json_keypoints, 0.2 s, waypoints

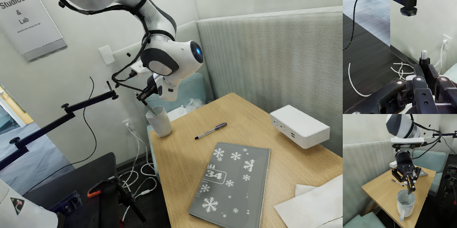R 383 376 210, -59 72 -37, 77 64 0, 11. Camera 375 -363 472, 11 87 -48, 87 -32 -37
{"arm": {"points": [454.1, 290.1, 254.0, 371.1, 366.4, 210.1, 395.1, 386.2, 210.2]}}

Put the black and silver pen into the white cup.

{"arm": {"points": [470.0, 285.5, 211.4, 389.0, 364.8, 170.7, 404.3, 377.8, 170.7]}}
